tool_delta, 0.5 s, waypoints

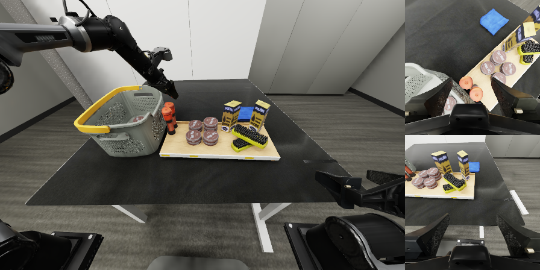R 308 237 124, -1 63 78, 100 -1 2, 106. L -140 204 481, 40 84 37, 70 -1 -72, 87. Camera 439, -1 68 73, 100 1 0

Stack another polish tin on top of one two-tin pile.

R500500500 L403390466503501495507
